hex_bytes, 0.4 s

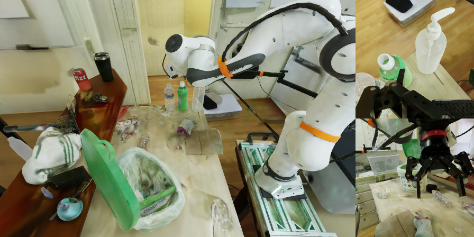R 84 461 790, 29 76 58, 85 7 -52, 88. Camera 727, 0 68 73, 100 0 0

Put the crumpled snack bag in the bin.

5AE8A57E07DF81A797000
